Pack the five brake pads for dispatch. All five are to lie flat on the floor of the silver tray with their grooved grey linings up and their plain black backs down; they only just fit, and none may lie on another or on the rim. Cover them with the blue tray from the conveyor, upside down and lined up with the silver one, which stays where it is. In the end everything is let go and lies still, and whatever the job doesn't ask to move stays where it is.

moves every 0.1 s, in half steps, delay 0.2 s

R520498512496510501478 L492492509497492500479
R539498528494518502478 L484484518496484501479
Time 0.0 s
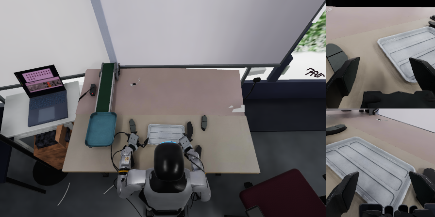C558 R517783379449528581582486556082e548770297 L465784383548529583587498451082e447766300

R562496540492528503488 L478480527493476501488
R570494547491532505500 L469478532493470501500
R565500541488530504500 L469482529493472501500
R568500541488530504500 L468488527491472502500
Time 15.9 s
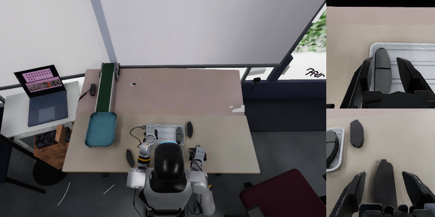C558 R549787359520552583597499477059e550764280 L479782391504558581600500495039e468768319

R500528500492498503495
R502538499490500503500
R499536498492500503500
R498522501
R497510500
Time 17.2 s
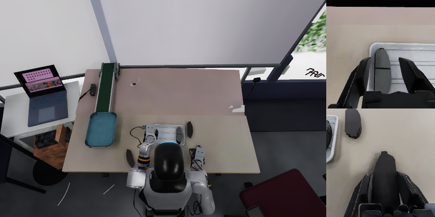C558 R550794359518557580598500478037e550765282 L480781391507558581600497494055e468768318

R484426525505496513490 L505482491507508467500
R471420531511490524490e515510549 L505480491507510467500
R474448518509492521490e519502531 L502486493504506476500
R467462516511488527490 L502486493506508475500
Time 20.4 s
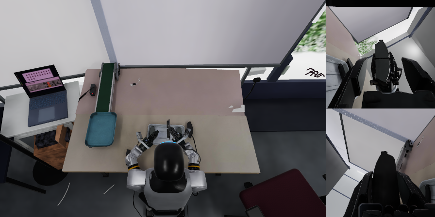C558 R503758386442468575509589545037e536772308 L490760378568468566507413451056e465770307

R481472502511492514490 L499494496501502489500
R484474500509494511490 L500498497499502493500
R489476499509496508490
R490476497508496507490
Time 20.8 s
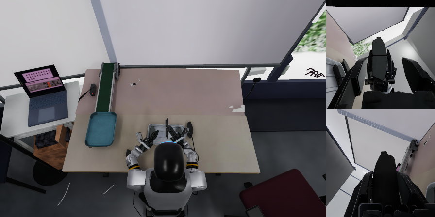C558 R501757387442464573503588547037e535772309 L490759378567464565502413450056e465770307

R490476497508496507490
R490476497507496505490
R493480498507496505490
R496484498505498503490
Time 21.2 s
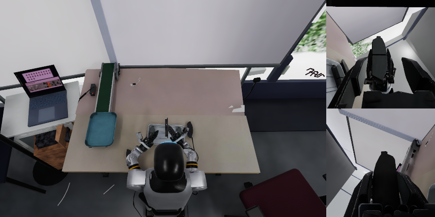C558 R500756387442462572502588548037e535771310 L490759378567463565501413450056e465770307

R496488498
R499496498
hold
hold
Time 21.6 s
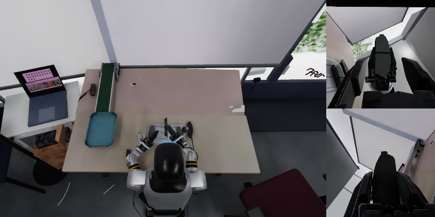C558 R499754387442459570500587550037e534771310 L490759378566463565501413450056e465770307

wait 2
Re500500500 L500500500500500500491e493500498
Re500500500 L499500498500500500491e489500496
Re500500500 L502500499500500500495e486500495
L522494506
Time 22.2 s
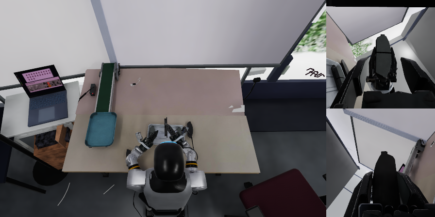C558 R500754387442459570500586550037e534771310 L489759377566463565501413450048e465770306

Re500500500 L521496507e501500502
Re500500500 L514498505e493500501
L523494507
Re500500500 L521496507e500500503
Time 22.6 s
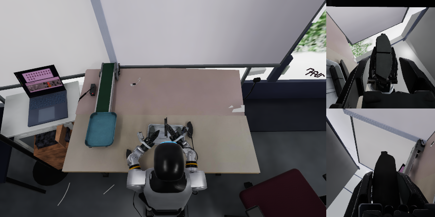C558 R500754386442459570500586550037e534771310 L492758378566463565501413450048e465770306

Re500500500 L512498503e496500501
L521494507
Re500500500 L518496506e498500504
Re500500500 L511498504e491500502
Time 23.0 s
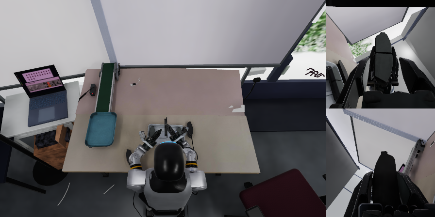C558 R500754386442459571500586550037e534771310 L495758379566463565501413450048e464770306

L519496505
Re500500500 L517498505e498500504
L522498508502500499500
Re500500500 L515498503e498500504
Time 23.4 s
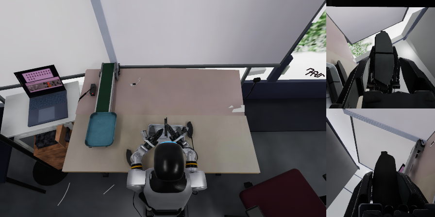C558 R500754386442459571500587550037e534771310 L498757380566463565501413450048e464770307

L518496506
L515496503
L508498504
L504500502501500502474
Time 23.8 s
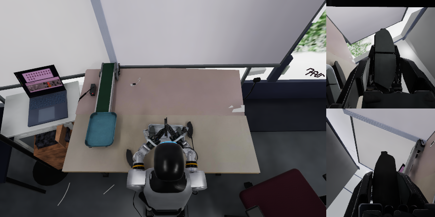C558 R500754386442459571500587550037e534771310 L500757381566462565500414449048e465770308

L503500500501500502474
L503500500501500502486
L503500500500500503489
R500500500500500500514 L503502500500500503489
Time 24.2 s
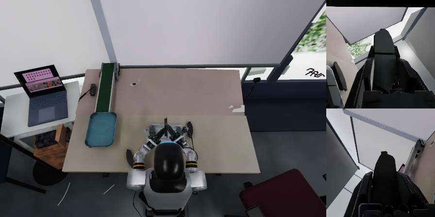C558 R500754387442459571500587550037e534771310 L500756381566462565500414449034e465770308

R500500500500500500512 L503500500498500501489
R499500498500498500507
L499494498
R524502492 L497498500501500504490
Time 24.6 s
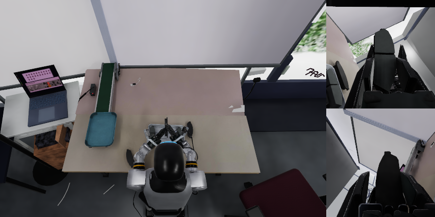C558 R500754387442459571500586550048e535771310 L501757382566464565502413450034e465770308

R550502483 L497502500499498508490
R571506477495502494500 L494506502498494517490
R582506479496506488500 L489510506496490524490
R569508484495506487500 L491506505497492522490
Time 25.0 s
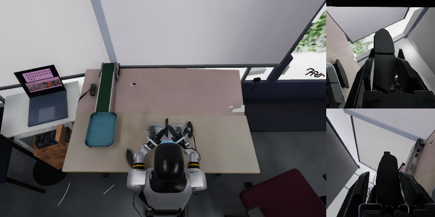C558 R506754384441460570501587550048e539771308 L501758381568468566506413452034e464770308

R552518492490508477500 L492508506495492527490
R542524495484510467500 L489514506493490533490
R537530499482512458500 L488518507492490539490
R533530500484512457500 L488518507492488542490
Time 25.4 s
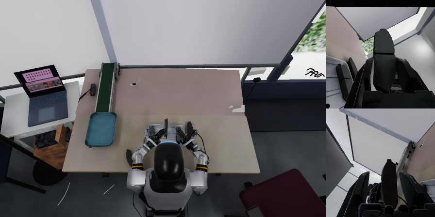C558 R515756382439472574514588546048e546771305 L500761382569483570523413456034e463770307

R532532503484514457500 L486518508492488542490
R534532501483514455500 L488516507493488543490
R537534502483514455500 L488516507493490543490
R537534502483514455500 L488516507493490543490
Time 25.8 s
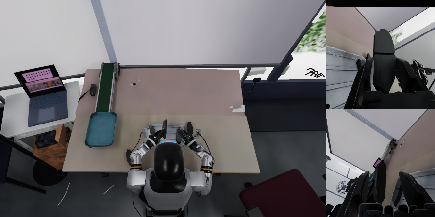C558 R519761382439494579539584537048e550769304 L498766383566506575548420464034e461770307

R537534502484516457500 L486516508492488542490
R538532500483516455500 L486516508492488542490
R538532500484516454500 L485516510492488542490
R538534500483514455500 L485518510492488542490
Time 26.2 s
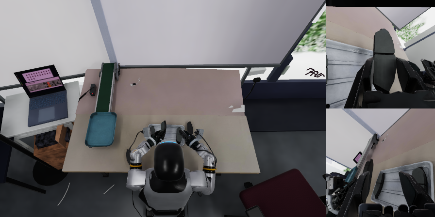C558 R524766381445517582562574526048e554768304 L496770383558527577569433472034e460770310

R538532500483514455500 L483520508492486542490
R538534500481516454500 L483520508493486543490
R538532500484516454500 L485518510493488543490
R539532498484514454500 L483516511490488543490
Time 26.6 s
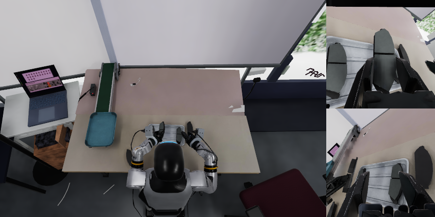C558 R529771381458538583581556516048e557766306 L494774384544545578586453479034e462769314

R543532500483514452500 L483518508490486543490
R543532500483516452500 L482524506490486543490
R546532500483516452500 L481526508489486544490
R544532498483516452500 L482524509490486543490
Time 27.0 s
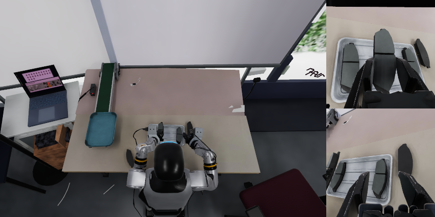C558 R533775381475553581594534507048e558765310 L492777385526558577596475486034e465768319

R547532499484518454500 L483528508491488537490
R547534499483518455500 L484534505493490531490
R540524499488514469500 L488522507496492518490
R530524499491510482500 L493512508501494507490
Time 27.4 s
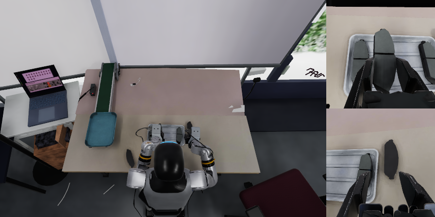C558 R537779381494564577600510500048e557764314 L490782385509567574600496492034e468767322

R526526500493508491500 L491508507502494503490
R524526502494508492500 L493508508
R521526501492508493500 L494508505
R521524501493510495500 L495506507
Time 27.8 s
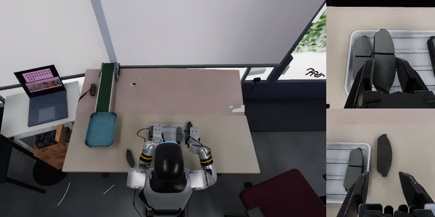C558 R538783381499567574600503499048e557764315 L490785386506567574600499493034e468767321

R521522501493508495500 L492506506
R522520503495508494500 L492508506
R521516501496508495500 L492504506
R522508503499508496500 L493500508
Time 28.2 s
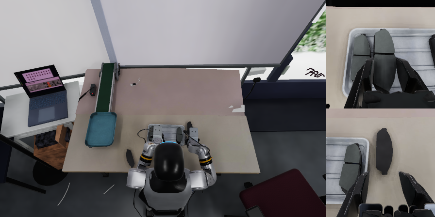C558 R538786380500570572600502498048e556764315 L490786385506567574600499493034e467767321

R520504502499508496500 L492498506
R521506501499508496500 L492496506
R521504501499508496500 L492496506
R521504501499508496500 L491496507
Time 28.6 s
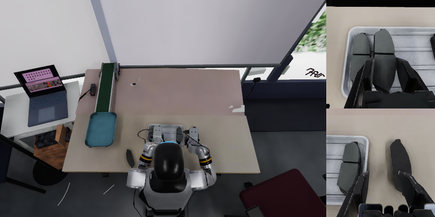C558 R538787381500570571600501498048e556764315 L490787385506567574600499493034e467767320

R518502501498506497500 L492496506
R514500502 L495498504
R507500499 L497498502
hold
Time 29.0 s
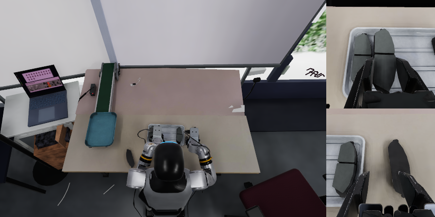C558 R541788381504571571600500495048e556764315 L489787386505567574600500494034e467767320

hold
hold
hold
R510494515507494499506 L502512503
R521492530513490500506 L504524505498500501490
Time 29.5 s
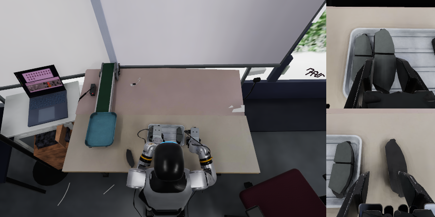C558 R541788381504571571600499495048e557763315 L489787386505567574600500494034e467767320

R534494547517486499500 L502532503
R539498553518484501500 L504534499
R528518539510488500500 L502522499
R516536523500494500500 L500512497
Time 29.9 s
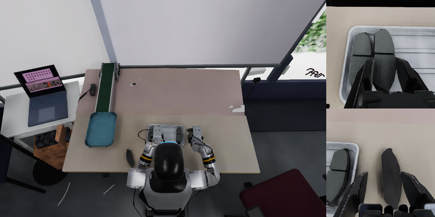C558 R546787387498565576600500503053e561761315 L489791387504567574600500495034e466767320

R504540512494498499500 L499508496498500501514
R504538505493500498500 L498506494498500501506
R501522502 L496508495
R501510502 L495508494
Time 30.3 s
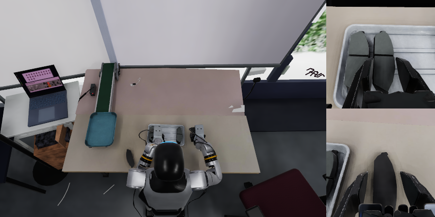C558 R548793390496566575600500505053e562760316 L490791388505566575600499494042e466767320

R501502504500500500471 L498502494
R501500504501500502471 L498496494
R501500504503500500483 L496490495
R501500502503500500488 L499484498
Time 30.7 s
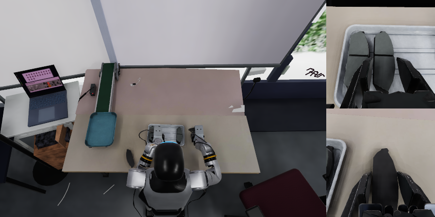C558 R548794390496567574600500505037e562760316 L490791387504566575600501494039e466767320

R501500502502500499488 L500466500
R500500500500500500488 L503450500
R502474499 L503446498502504483517
R502450499 L502452496505506473517
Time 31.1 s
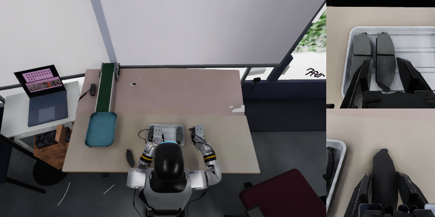C558 R548794390496566575600500505037e562760317 L489786387503567574600502494039e467767321

R484426500503496513490 L502462493507508464510
R470410503510494525490 L502472493509510460500
R457426500513490536490 L502476493511510459500
R454444500514488540490 L506472495512510457500
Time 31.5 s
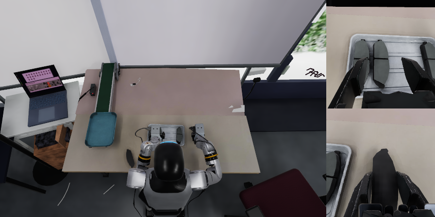C558 R546786389492567574600505507037e562759317 L489780385517563576598486490056e466767320

R452456500515488545490 L506470495513510455500
R447458501514488547490 L505470496513510455500
R448456502514490547490 L503468495511510456500
R448456502516490546490 L503468495512510457500
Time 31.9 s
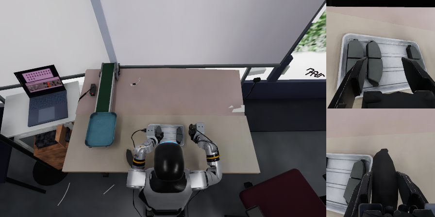C558 R539779388472558576595528513037e562760316 L490777384535553577591463483056e461769315

R450456501516488546490 L502468496512508457500
R449456499516488546490 L499468496512508457500
R449454499516488546490 L499470496512508457500
R450458498514488547490 L496474495511508456500
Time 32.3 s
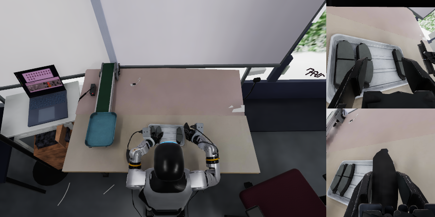C558 R530774388455544578584550521037e560762314 L491773383551537578579444475056e458769310

R453458499514488547490 L496472495511508456500
R453458499514488547490 L495472494510508457500
R452458497514488547490 L495472494511508459500
R451458495514488547490 L492474493511508459500
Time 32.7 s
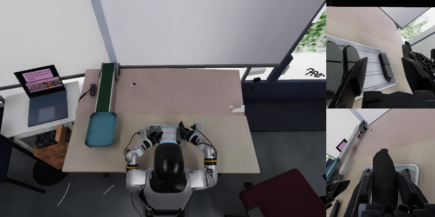C558 R522769388441525577567568529037e556765313 L491769381562519576562428468056e457769306

R451458495511488547490 L492474493511508459500
R449458494511486547490 L492474493510506457500
R448458492514486547490 L492474493510506457500
R448454492515486549490 L489472493511506456500
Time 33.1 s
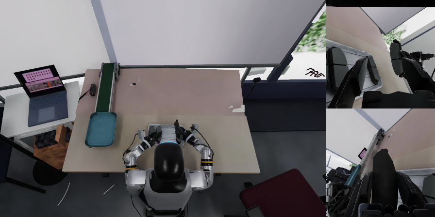C558 R514765388433505575546581536037e551767312 L491766380569500572542418460056e456769304

R465464494512490531490 L489480496507504469500
R468470495511490527490 L489482496506504472500
R467470493511490527490 L492482496506504472500
R462468494511488530490 L492482496506502472500
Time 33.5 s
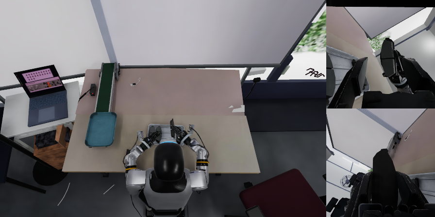C558 R508761387431487571527587542037e547769312 L491763379570484569524414455056e457770304

R475474494509492521490 L492484499505500481500
R478476494506492518490 L492484499505500483500
R478476494506492518490 L492486499505502483500
R474476493508492519490 L492484499505502481500
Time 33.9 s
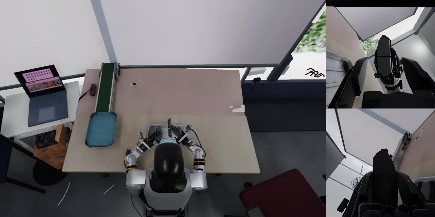C558 R505758387431476569515588546037e544770313 L491761378570475567514413453056e458770304

R474474493509492521490 L492486499505500481500
R475474491509492518490 L492486499504500482500
R477474493508492517490 L492486499505500483500
R481478492507492512490 L492488499503500488500
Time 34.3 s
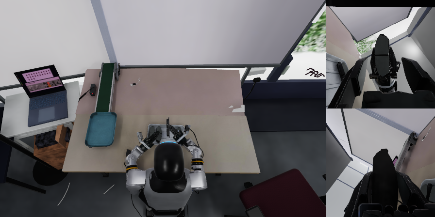C558 R502757387433469567507588547037e542770313 L491760378569468565505413451056e458770305

R485480494507494509490 L493490501503498490500
R489484493505494506490 L493490501502498493500
R489482493505494506490 L493492501501498494500
R489482493505494506490 L493492501
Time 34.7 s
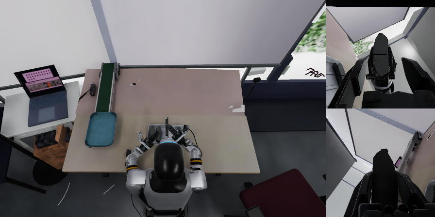C558 R501756387433466566503588548037e541770314 L491760377568465565502413451056e458770305

R489482493505494506490 L493496501
R491484495504496505490 L497498500
R493490495
R498492497
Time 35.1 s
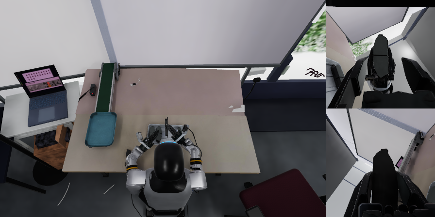C558 R500755387433464565501587549037e541770314 L490759377567463565501413450056e458770305

R499496498
hold
hold
hold
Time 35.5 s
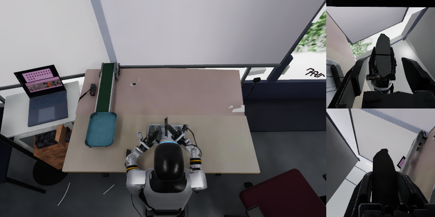C558 R499754386432463564500587550037e540770314 L490759377566463565501413450056e459770305

L518496506500500500491
L535492513501500502491
L546490517501502502495
L551492516
L547494511
L541498511
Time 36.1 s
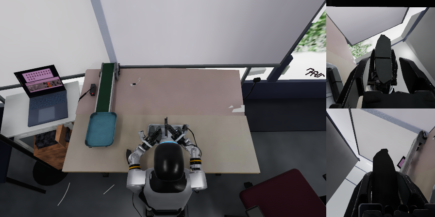C558 R499754386432463564500587550037e540770314 L495757380565462566500413450048e462770306

L529500505
L518502501
L514502499501502504474
L513502500501502502474
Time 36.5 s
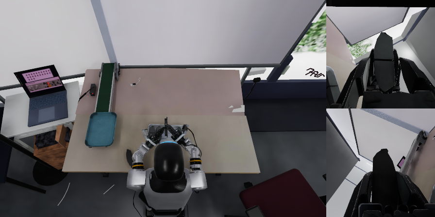C558 R499754386432463564500587550037e540770314 L499756382566463566501413450048e464770308

L512502499501502502486
L512500499501504502490
R499500498500500500514 L510500497500504503490
R499500498500498500512 L510500497501504502490
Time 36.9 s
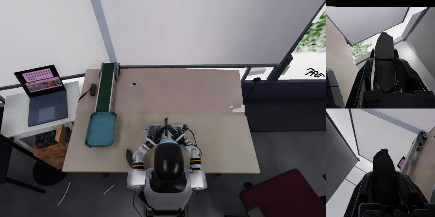C558 R500754386433463564500586550037e540770314 L499756382565463566501413450032e464770308

R499502498500498500507 L506498498
R500504500 L497494500
R513504497497500500508 L497496502501498504490
R525506493497500500508 L500500503499496508490
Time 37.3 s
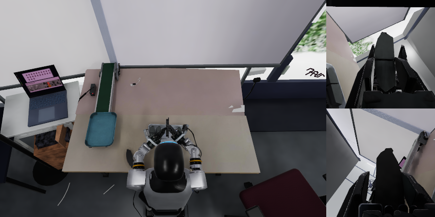C558 R499753386433462563500586551048e541770314 L501757381567464565501413451032e465770308

R543504490498502501505 L500506503496494521490
R552500485 L500512503494492528490
R562498485 L502516503493492536490
R570494483 L499522506491488540490
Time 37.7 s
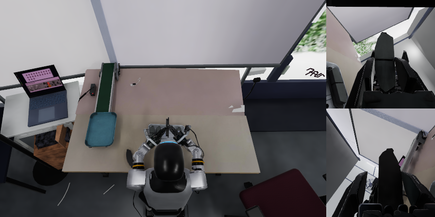C558 R505755384432464564500587549055e544770312 L501758382569473567511412453032e464770308

R576496486 L502520503492490542490
R578498490 L501518504492490542490
R581500493 L501518504492490542490
R583502496498502501500 L501518504492488542490
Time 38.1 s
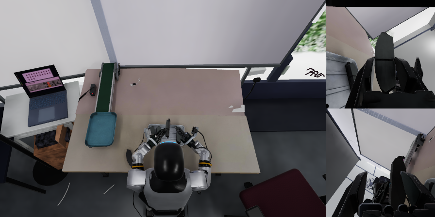C558 R516753381432463563500586551055e551768310 L501763383568495573536416460032e464770307

R586502496 L499518506492488542490
R587502498 L499518506493488543490
R558498500 L499518506492490542490
R532498503 L499518506492490542490
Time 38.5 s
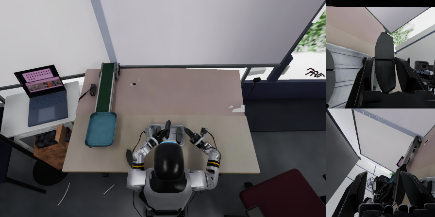C558 R529754380431463562500586550055e558764310 L501767384562517577559426468032e464770309

R515500503 L499518506490488543490
R515500503 L499520506490488543490
R512500503e497502500 L498512504495492527490e508496517
R510500503 L497514505494492528490
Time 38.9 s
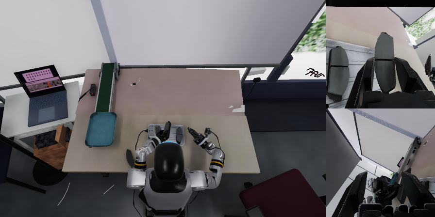C558 R532754380432462562498586550055e560763311 L501771384551537578578443476032e465769312

R507500502e497502500 L498506504496494518490e500496513
L499510506495492527490
L498518504492490532490
Re500500500 L499512506496492524490e511494517
